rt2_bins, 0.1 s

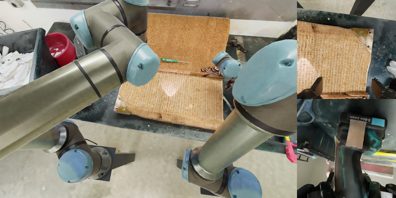R 393 -524 115, -50 -79 -34, 86 -46 -20, 53. L 414 110 281, 0 9 -100, 1 100 9, 87. Camera 75 1 766, 38 9 -92, 10 -99 -5

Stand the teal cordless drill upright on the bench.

0 128 128 128 128 128 128 1 128 128 128 128 128 128 0
